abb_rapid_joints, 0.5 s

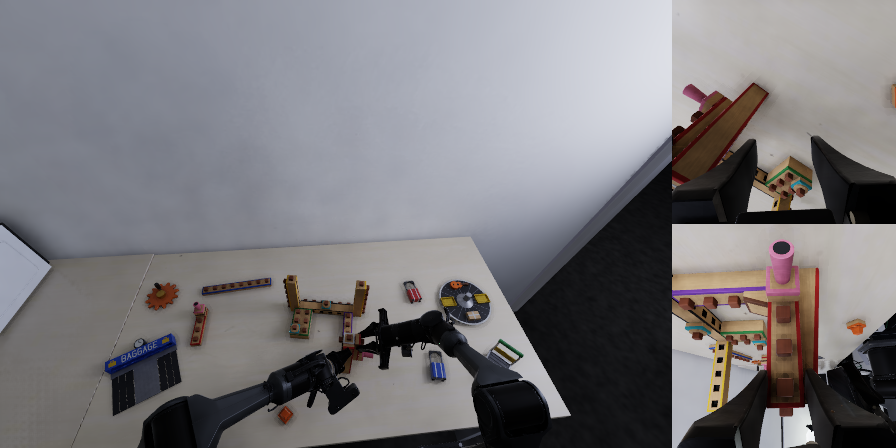R joints 7 95 -47 66 56 62, 280 -99 145, 10 78 -62, -99 13 1, 31. L joints -61 98 -67 12 52 81, 207 3 129, 27 -10 -96, -49 84 -23, 48. Camera -40 7 971, 69 -4 -72, -3 -100 2
T_ROB_R: MoveAbsJ [7.3,95.0,-47.4,65.6,55.8,62.4], vmax, fine, tool0;
T_ROB_R: g_MoveTo 30.6;
T_ROB_L: MoveAbsJ [-60.8,98.1,-67.1,11.9,51.8,81.2], vmax, fine, tool0;
T_ROB_L: g_MoveTo 47.8;

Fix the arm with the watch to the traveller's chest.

T_ROB_R: g_MoveTo 18.1;
T_ROB_L: MoveAbsJ [-51.5,96.2,-62.5,-4.4,51.9,76.9], vmax, fine, tool0;
T_ROB_L: g_MoveTo 48.0;
